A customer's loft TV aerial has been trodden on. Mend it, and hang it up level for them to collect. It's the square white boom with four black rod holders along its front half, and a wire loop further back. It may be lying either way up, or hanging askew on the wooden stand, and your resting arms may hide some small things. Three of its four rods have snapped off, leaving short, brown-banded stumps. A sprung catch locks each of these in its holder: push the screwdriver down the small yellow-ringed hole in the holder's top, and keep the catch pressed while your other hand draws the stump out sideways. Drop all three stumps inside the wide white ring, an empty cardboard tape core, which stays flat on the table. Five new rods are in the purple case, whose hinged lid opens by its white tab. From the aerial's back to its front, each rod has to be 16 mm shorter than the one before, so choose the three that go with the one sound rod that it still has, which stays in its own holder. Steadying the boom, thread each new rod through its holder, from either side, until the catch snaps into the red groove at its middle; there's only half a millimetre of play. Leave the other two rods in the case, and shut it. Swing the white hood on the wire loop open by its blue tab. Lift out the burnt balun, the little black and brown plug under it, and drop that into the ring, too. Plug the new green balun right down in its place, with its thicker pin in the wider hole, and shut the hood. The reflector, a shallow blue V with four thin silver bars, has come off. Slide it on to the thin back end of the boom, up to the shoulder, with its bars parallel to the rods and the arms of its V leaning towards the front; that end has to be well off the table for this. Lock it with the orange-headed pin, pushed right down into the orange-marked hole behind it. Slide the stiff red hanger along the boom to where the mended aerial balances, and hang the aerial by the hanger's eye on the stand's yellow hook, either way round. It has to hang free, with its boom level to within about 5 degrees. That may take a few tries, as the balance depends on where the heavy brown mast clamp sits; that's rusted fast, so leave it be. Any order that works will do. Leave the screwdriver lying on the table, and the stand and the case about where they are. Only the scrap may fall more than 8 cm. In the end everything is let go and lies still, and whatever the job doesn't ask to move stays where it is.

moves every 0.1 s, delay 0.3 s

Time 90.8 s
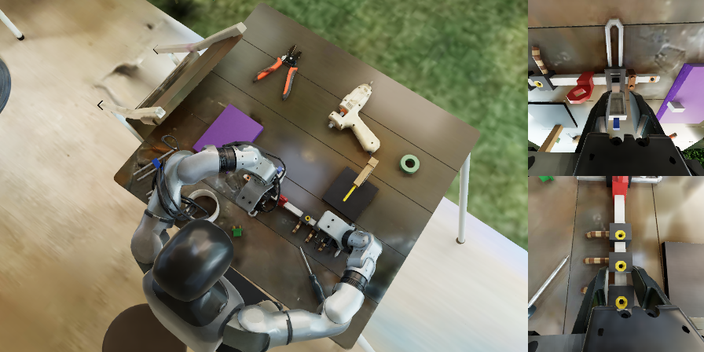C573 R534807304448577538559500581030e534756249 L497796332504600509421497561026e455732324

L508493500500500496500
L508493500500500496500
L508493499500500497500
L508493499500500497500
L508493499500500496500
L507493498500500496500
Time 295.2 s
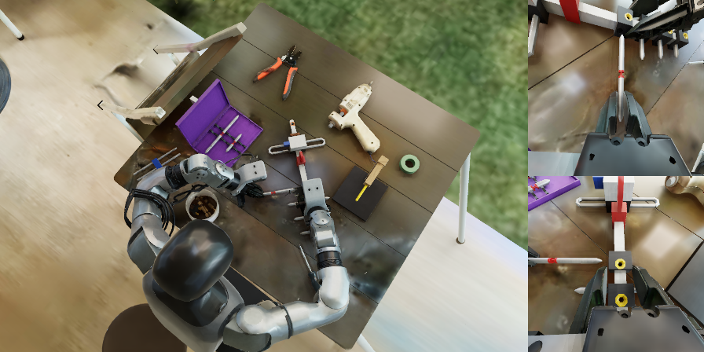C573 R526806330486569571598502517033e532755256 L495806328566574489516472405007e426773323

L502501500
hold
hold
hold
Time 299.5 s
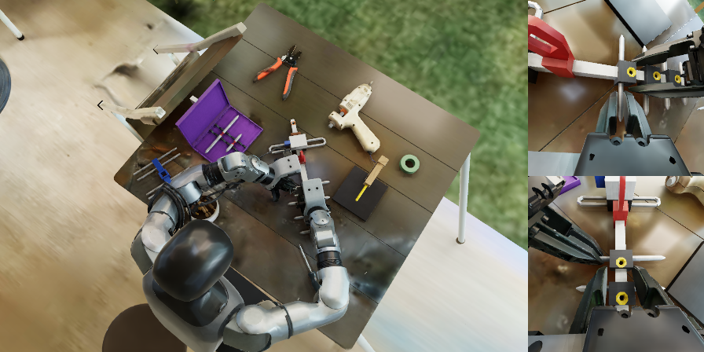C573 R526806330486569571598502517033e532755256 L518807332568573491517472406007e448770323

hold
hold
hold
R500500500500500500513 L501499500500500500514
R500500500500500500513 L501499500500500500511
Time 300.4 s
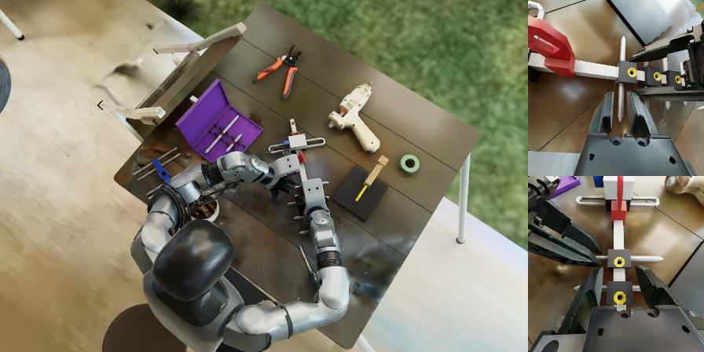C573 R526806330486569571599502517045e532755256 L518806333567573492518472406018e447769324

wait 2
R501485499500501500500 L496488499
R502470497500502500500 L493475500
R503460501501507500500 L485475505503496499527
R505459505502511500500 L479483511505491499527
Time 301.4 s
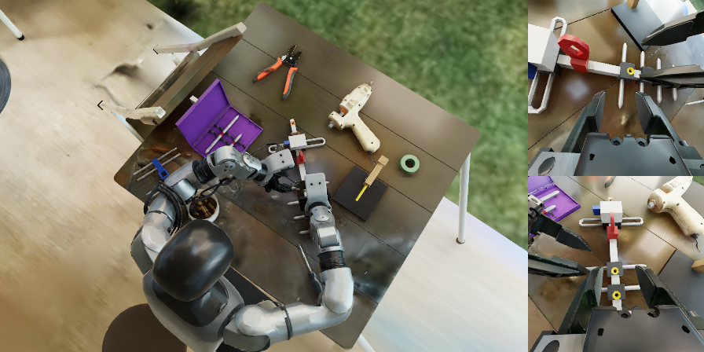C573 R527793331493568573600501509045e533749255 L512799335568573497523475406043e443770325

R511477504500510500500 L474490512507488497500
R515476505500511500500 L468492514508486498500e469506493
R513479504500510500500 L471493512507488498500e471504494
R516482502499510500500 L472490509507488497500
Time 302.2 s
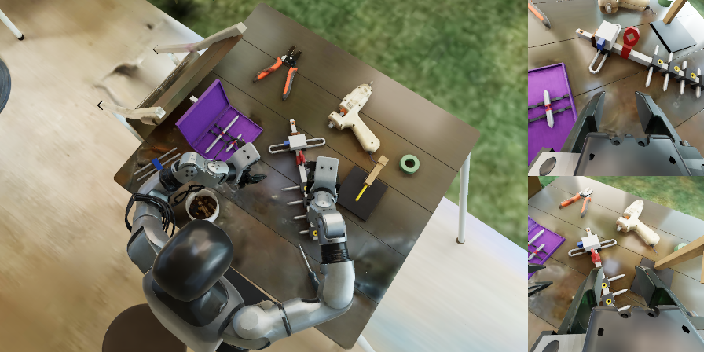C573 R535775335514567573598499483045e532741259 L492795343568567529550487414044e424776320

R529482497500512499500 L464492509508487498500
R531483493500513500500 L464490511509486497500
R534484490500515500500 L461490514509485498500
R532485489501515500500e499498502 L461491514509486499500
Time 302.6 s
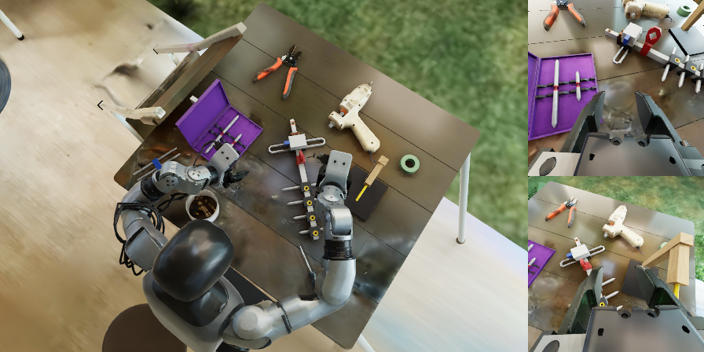C573 R543769335524567570595498470045e531740261 L480794346565563544562491422044e414778314

R533489487502515501500e500502500 L461490516509486499500
R534491486503515500500 L460491517509485498500
R532493485502515500500 L462492517508486498500
R521496490501510500500 L462491519509486499500
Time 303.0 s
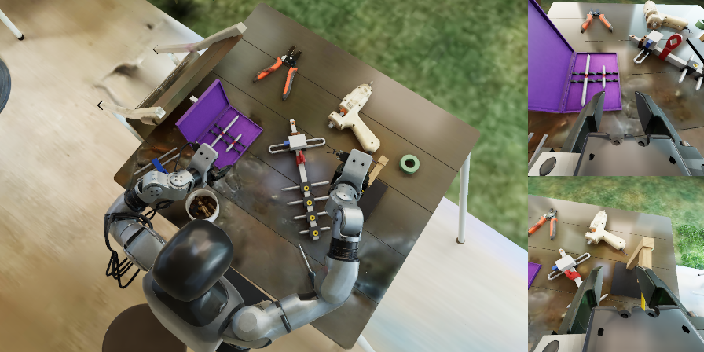C573 R553764332534567566589499454045e531737262 L468791349558557558573494432044e405779306

R511498495500505500500 L462492520509486500500
R505498498 L464494520508487500500
R503497499 L475496513505491501500
R501498499 L478498512504492501500
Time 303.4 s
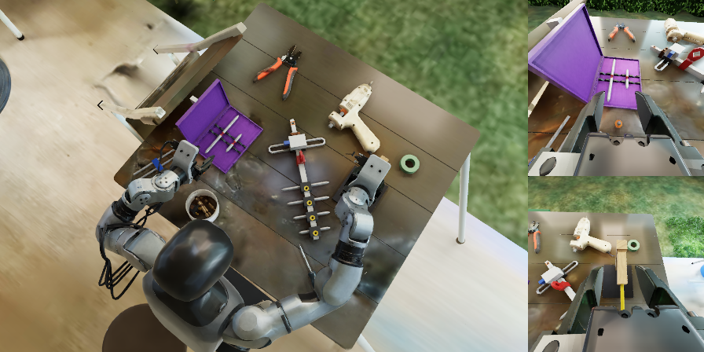C573 R561762329543566562582501442045e531738261 L456789355550549572583496445044e400779299

L479500511503492501500
L478501511503492502500
L481501509502493502500
Re500505501 L483502507502494502500
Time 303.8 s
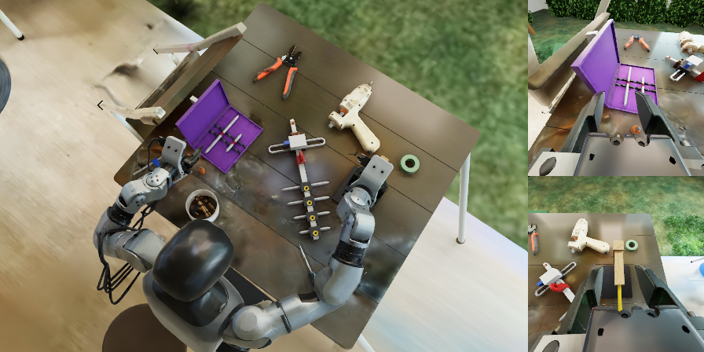C573 R563762328544566561581501441045e531738262 L449786360543543579588497453044e399780295

Re500505502 L485502505501495502500
L486502505501496503500
R502499499 L487502505501496503500
L486503505501496503500
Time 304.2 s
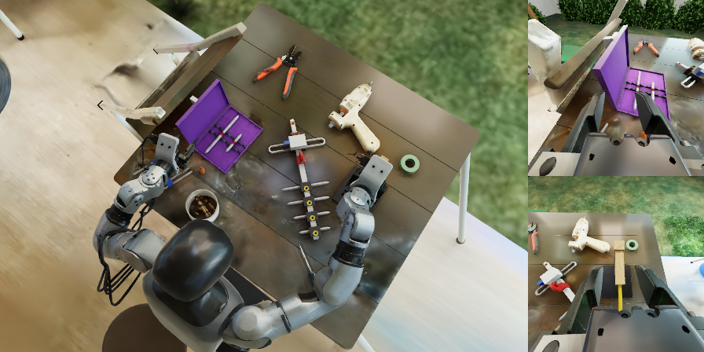C573 R562762328543566562581501442045e531738262 L444785363538540583591498459044e399780294

L487503504501496502500
L490503502500497502500
L493503501500498503500
L494503500500499503500
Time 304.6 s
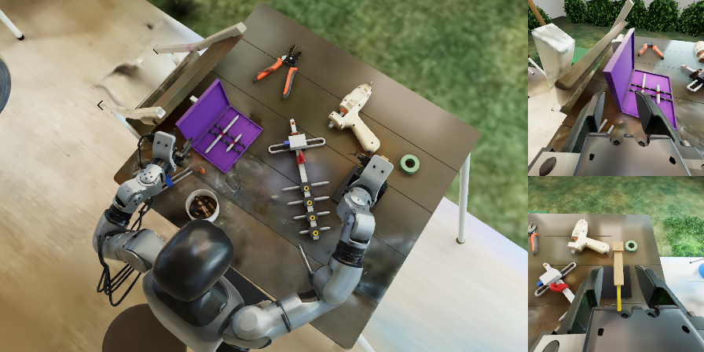C573 R563761328544565562581501441045e531739262 L442785364536539585593498462044e399780294

L494504500500499503500
L494504500500499503500
L494504500499498503500
L494504499499498503500
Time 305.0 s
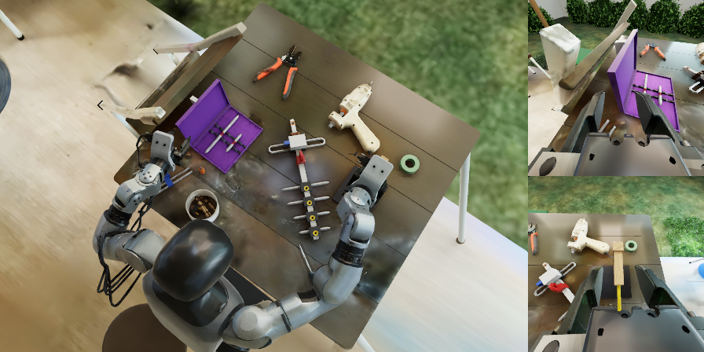C573 R563762328544565561581500441045e531739262 L441785365535538586593498463044e399780293

L495505499499499503500
L495505498499499503500
L495505499499499503500
L495505499499499503500
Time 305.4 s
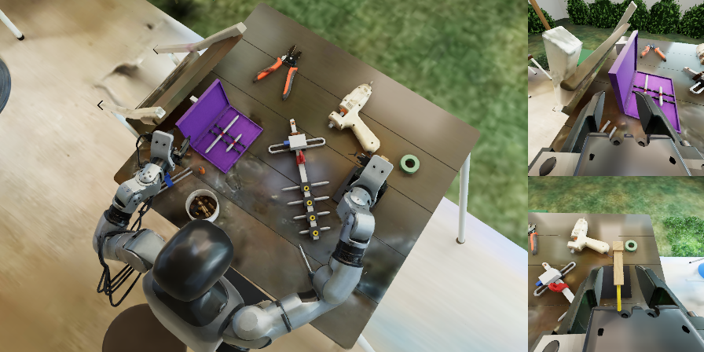C573 R563762328544565561581500441045e531739262 L441785365535537586593498463044e399780294

L495505498499499503500
L495504499499499503500
R501508502 L498508506499499503500
R502516503 L501510513499499503500
R503520505 L502514518499499503500
R503519506 L502515519499499504500
R503515507 L505513511498500504500
R503513506 L508509503498502504500
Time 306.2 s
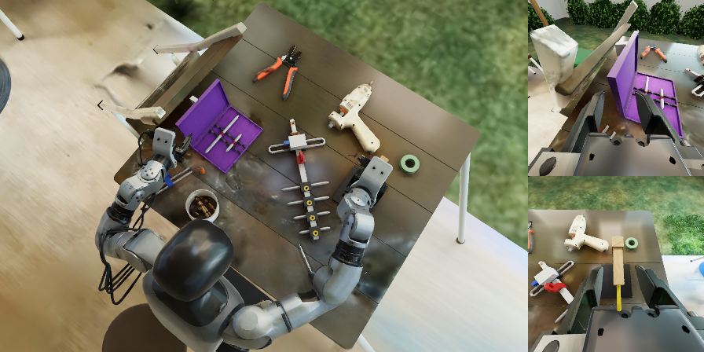C573 R563766328544566561581501441045e531741262 L442786368535537586593497464044e400781296

R503507504 L513504491497503505500
R503502502 L516502484497504505500
R502499501501500499460 L522500477496507504500
R501498501501500499460 L522501476496509504500
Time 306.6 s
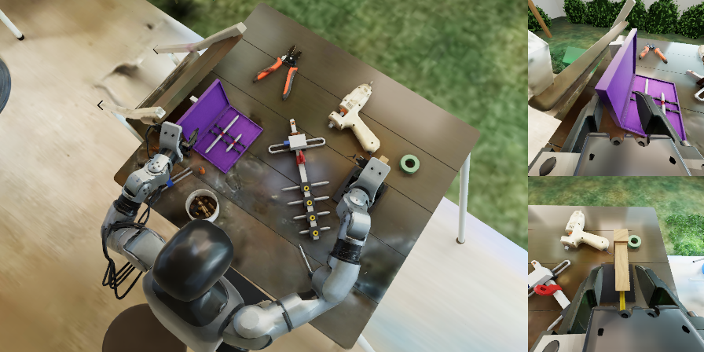C573 R564772330544566561581501441045e531744263 L446787372536538585593497462044e403781300

R500497501501499499470 L522503476496510504510
R500497501501500499485 L522505476496511505510
R500498501501500499485 L522506476496511505506
R500497501501500500485 L522507475495511505500
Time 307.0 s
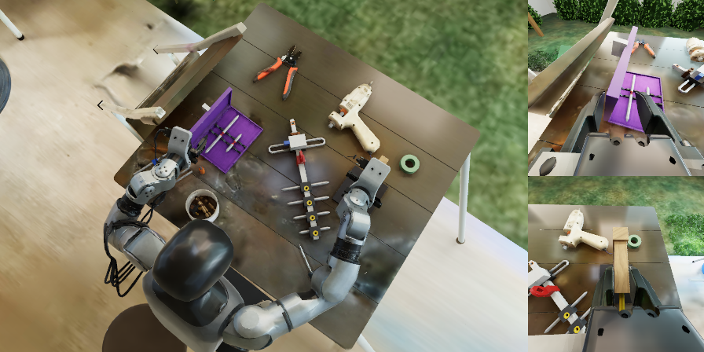C573 R564773330544566561581500441016e531744263 L453786365541542581589498455046e404781302

R500497501 L521510475495510505500
R501498500 L520513476496509506500
R501497500 L513509476496507506500
R501497501 L506505476497505505500
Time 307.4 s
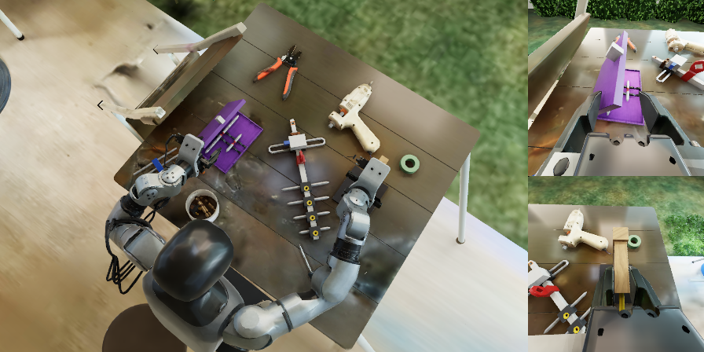C573 R564773330544566561581500441016e531744263 L463786357552546572582498443054e406781304

R497497500 L495495476498503504500
R493497500 L488490478499501503500
R492497501 L487490484
R489497502501500500490 L491496491
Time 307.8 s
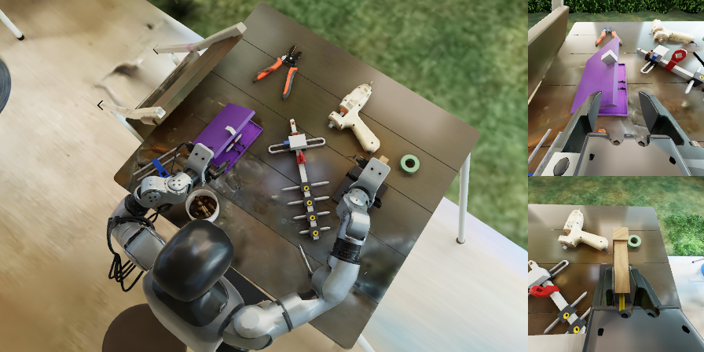C573 R564773330544566561581500441016e531744263 L467786350555549567578499437054e407781305

R487497502 L495500497
R484496503502500501490 L496503499
R482496504 L496504500e492493498
R485496505 L496505500e491492498
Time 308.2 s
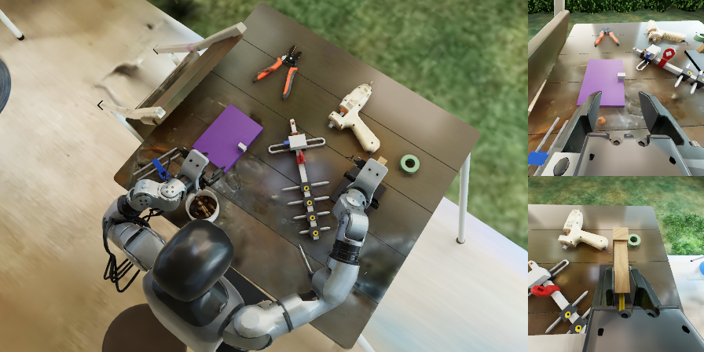C573 R563773330546565560580499439016e531746262 L465782345556550566577500436054e404779305

R486496505 L496506500
R487496504502499501490 L497505500
R487496503 L496505500
R489496504 L496505500
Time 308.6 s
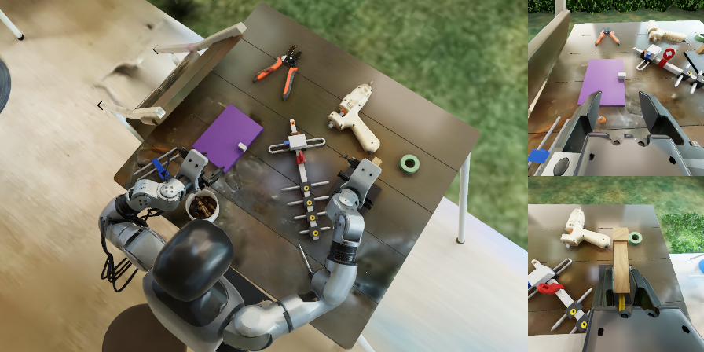C573 R559773330547565559579500438016e531748262 L464782345555550567577499436054e402777305

R492496504e498504504 L496505500
R497496502501499501490 L496505500
R501497500501500500490 L496505500
R503498499500501500490 L496506500
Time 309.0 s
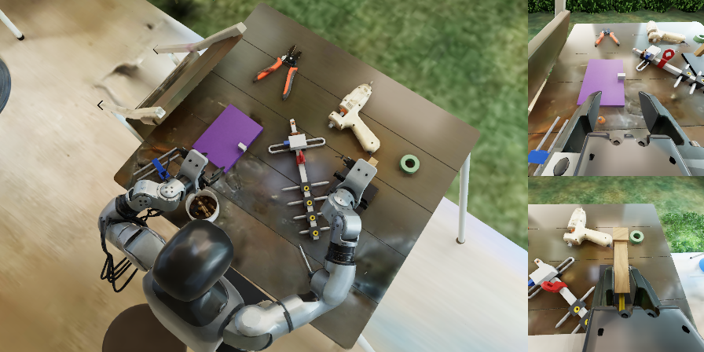C573 R557773330547565559578500438016e531749262 L464782345556550567577499436054e402777305

R503497499 L496506500
R502498500 L496506500
R501498500 L496505500
R501498500 L496506500
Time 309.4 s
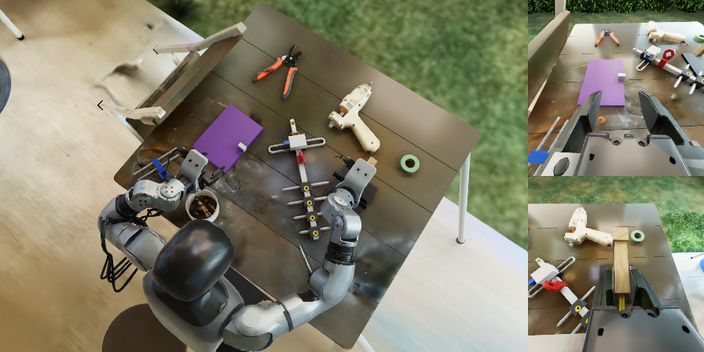C573 R557773330547566559578500438016e530750262 L464782345556550567577499436054e402777305

R501498500 L496506500
R501498499 L496506500
R501498500 L496506500
R501498500 L496506500
R501498500 L497504500
R501498500 L498502500
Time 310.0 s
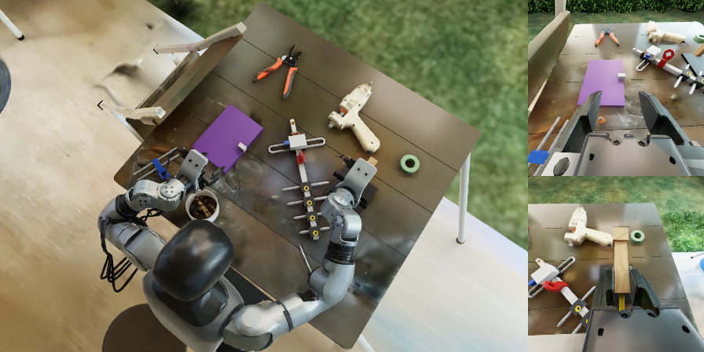C573 R557773330547566559578500438016e530750263 L464782345555550567577499436054e402777305

R501498500
R501498500
R501498500
R501498500
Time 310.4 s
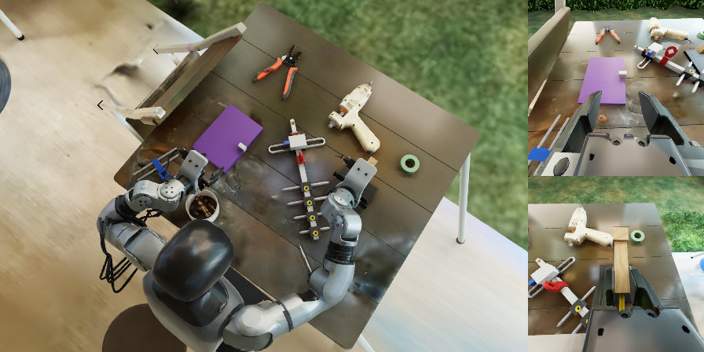C573 R557773330547566559578500438016e530750263 L464783345554551567577500437054e402777304

R501498500
R501498500501500500527 L486502496498502496482
R501498499501500500527 L473504493497504491482
R501498500501500499520 L463502493498505489491
L461498496500505488500
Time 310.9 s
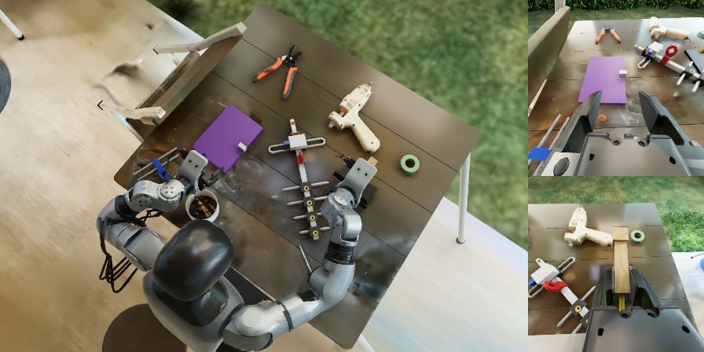C573 R557773330546566559578501438022e530749263 L463784344556552565577498436046e400777300

R497486497 L460500495499506489500
R494473493 L459502494498505490500
R482471503500494499505 L460501494498505489500
R474477515499489498505e491490517 L461502493498505489500
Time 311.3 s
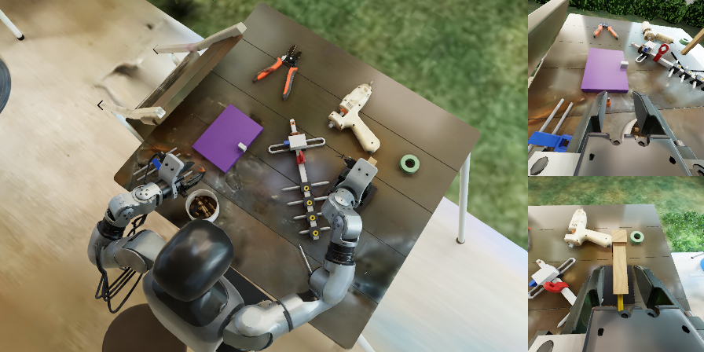C573 R557772330547565559578500437041e530749263 L452786341566547558571484432037e396779285

R480489514499491498500e491496515 L473501496499503492500
R480503513498492498500 L477501497499503493500
R476510514498491497500 L478502495498503493500
R467514519498487496500 L472504494497502493500
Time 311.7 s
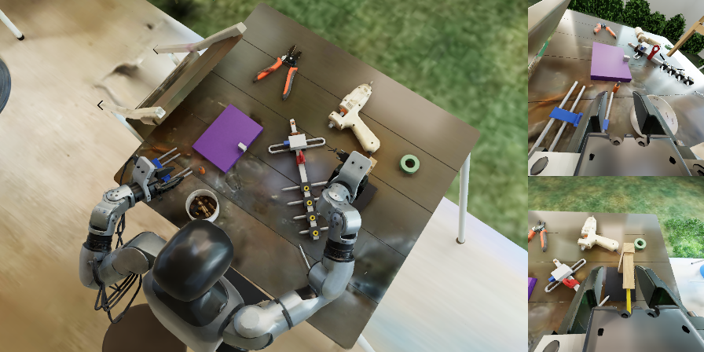C573 R550762333543564563583499445046e529746266 L437788338576539552564471429037e394776273

R466518513498487496500 L472504493497503492500
R465521508498488497500 L471504493497503492500
R463521505499487497500 L471504493497503492500
R464522501499487498500 L475506493498502494500
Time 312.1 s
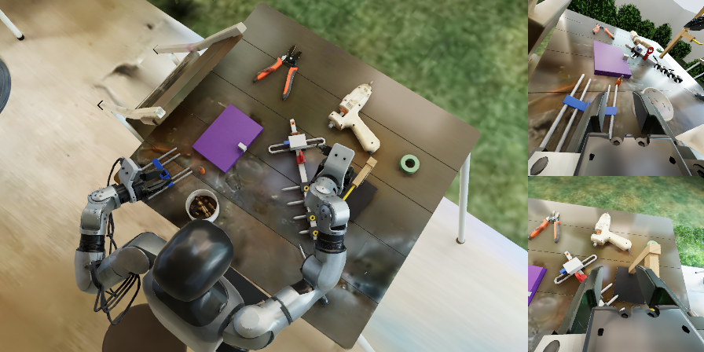C573 R541767338537565567589495455046e526748269 L430789336582533547557463426037e393774271

R465524496498486500500 L479509493498501496500
R466525494498486500500 L483510493498501497500
R470528490497482502500 L485514492
R475532487497479503500 L486517492
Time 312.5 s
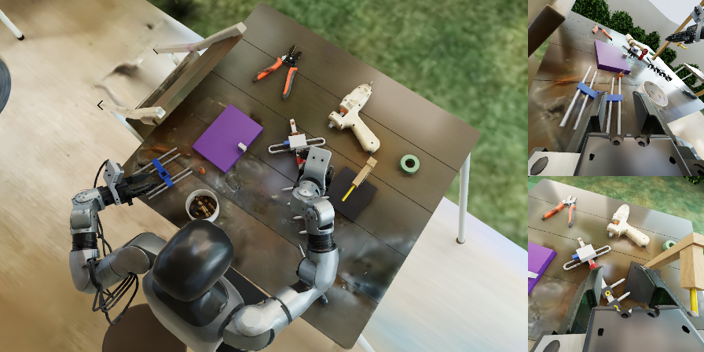C573 R531774338530566569594493467046e525754269 L422790335586528543552458425037e393773271

R489533485497478503500 L490512495
R497530487497479502500 L494506497
R500520492499485502500 L497501498e496492498
R500518495499488502500 L498500498e495491498
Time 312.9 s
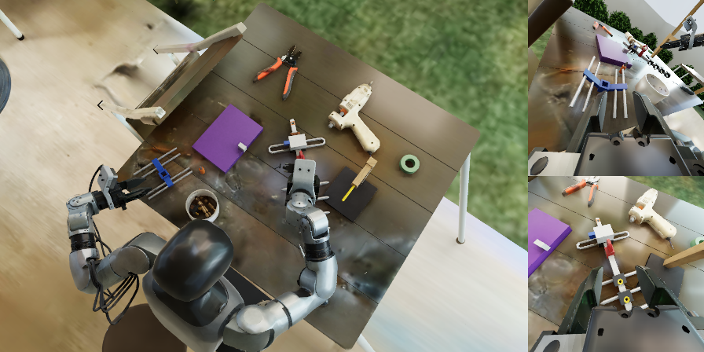C573 R522787333509570571599496490046e527759263 L417796333587527542550456425037e393773271

R501517496499491502500 L498498499
R504516496499493501500 L498498500
R504514497500494501500 L498498500
R503511497500495501500 L497499500
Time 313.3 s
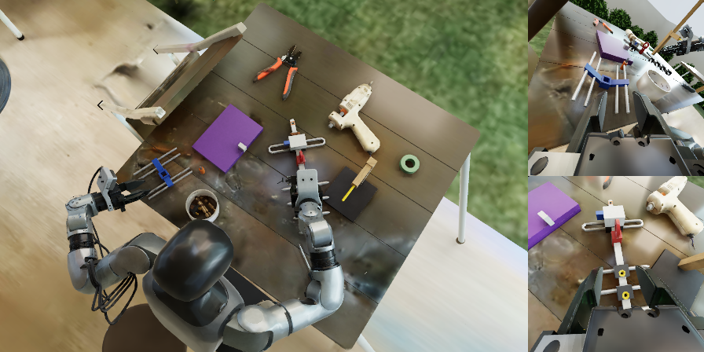C573 R523793331497571570600499506046e530759258 L417797332587527541550456425037e392772271

R503510497500496501500 L497499500
R502510497499496501500 L497498499
R503509497499497501500 L498498499
R503509497499497501500 L498498499e496492498
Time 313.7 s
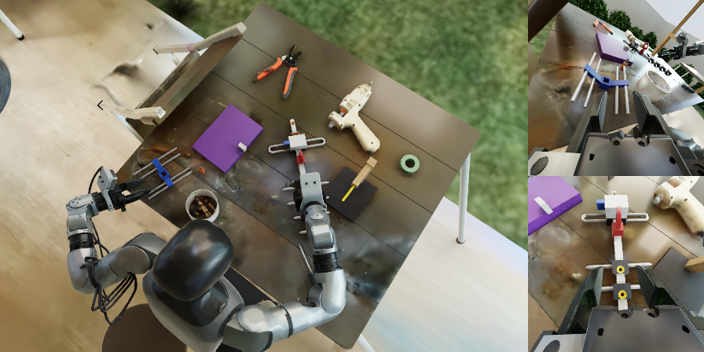C573 R525797330492571570599500512046e531759256 L417797332587527542550456425037e392772271

R502506498 L498498499e496492498
R501504499 L498498500
R501502499 L498498500
R501502499 L497498500
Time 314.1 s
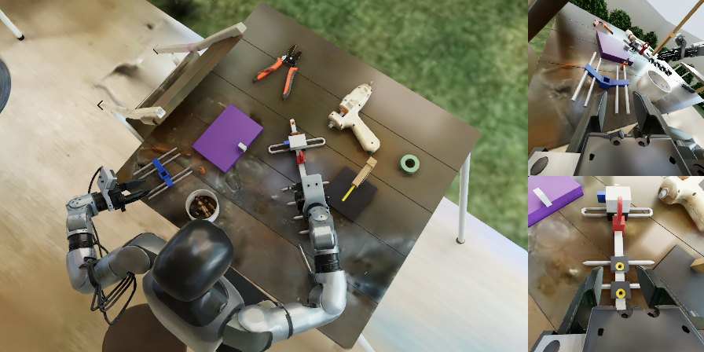C573 R525799330488572569599501516046e531760255 L417797332587528541550456425037e392771271

L498498500
L497498500
L498498500
L498498499
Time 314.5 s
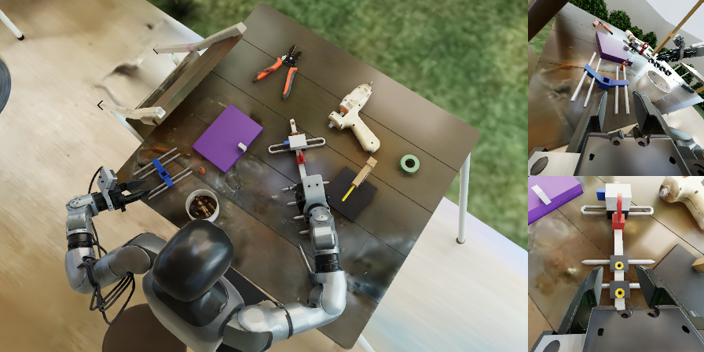C573 R526800329488572569599501516046e531760255 L417796332587527541550456425037e391770271

L497498499
L498498499
L498498499
L497498499
L497499499
L497499499
R499507501502500500500 L500502497
R498514503503500501500 L502506495500499498500
R498517504 L504509494
R498516504 L504510494499499498500
R499510503 L504511494
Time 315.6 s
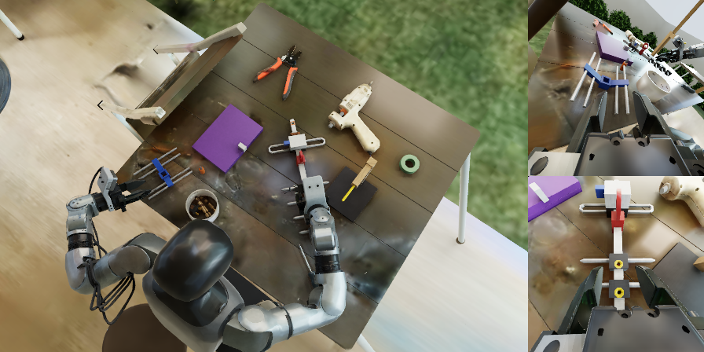C573 R526802329488571569599502516046e531761255 L418797332587527542550456425037e392771270

R499505502 L503511494
R499502501500500501460 L503511495
R499501500500500501460 L503511496
R498501500500500500469 L501508497
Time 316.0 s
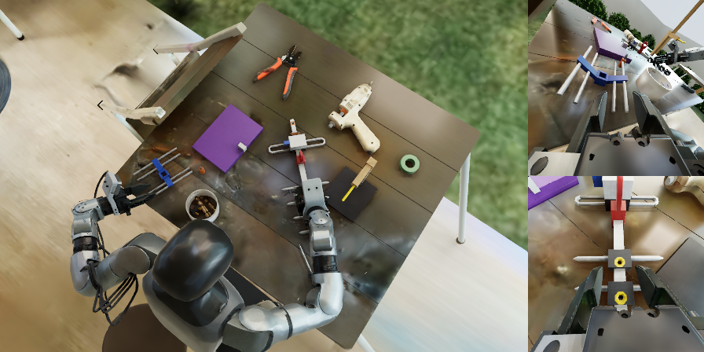C573 R526806330488570571599502516046e529763255 L420800330587525542549455425037e393773269

R498501500500500500471 L499504498
R498501500500500500471 L497501499e497495498
R498501500499500501471 L498500499
R498501500 L497499499500498499463
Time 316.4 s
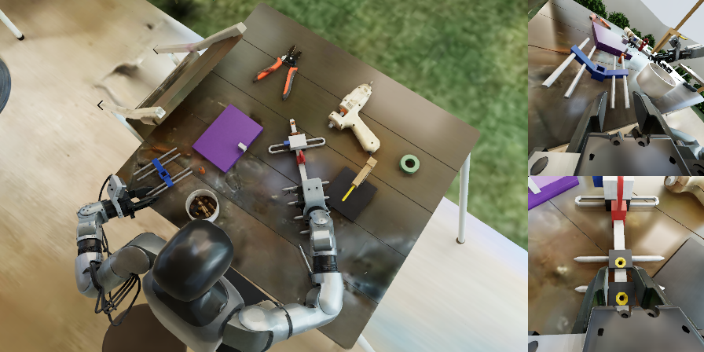C573 R526806330487569571599502516030e529763255 L422804329588525541548455425037e395775269

R498502500 L498499500500498499463
L497499499500498499477
L497499499500498499477
L497499499500498499477
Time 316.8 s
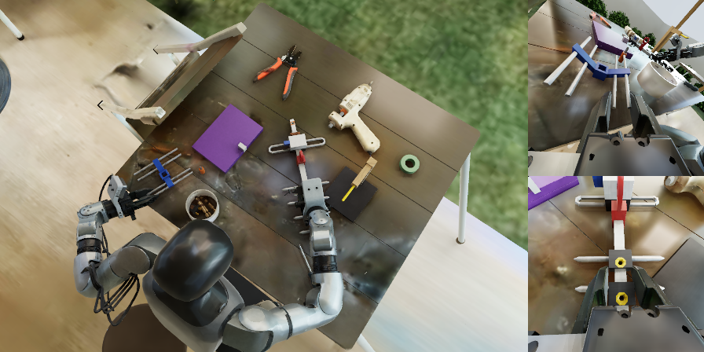C573 R526806330487569571599502516030e529763255 L422804329587526541549455425024e394774269

L497499499
L498498499
R499491499 L498498499
R499480499 L498498500
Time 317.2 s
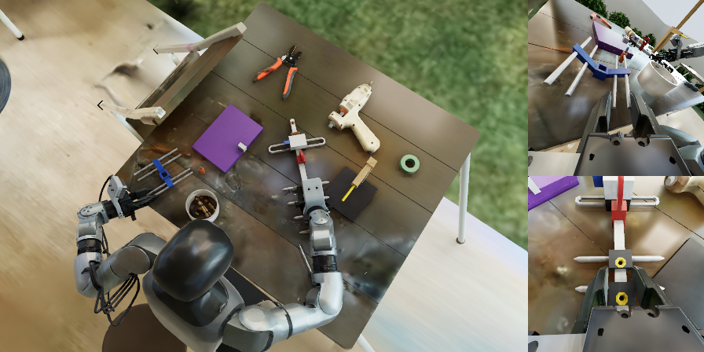C573 R526806330487569571599502516030e529763255 L422804329587525542549455425024e394774268

R493471490503498502490 L498499500
R488465484508497504490 L498499500
R489469491510497503490 L498499500
R482465495512496505490 L499499500
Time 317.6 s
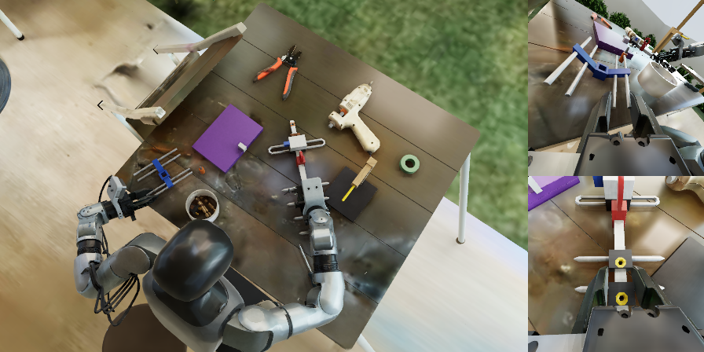C573 R525805328487572568599503516030e530762254 L422804329587525542549455426024e394774268

R479463493513496506490
R483466493512497505490
R480461502513496505490 L499487500e493488498
R478457507513496506490 L499476500e490482495
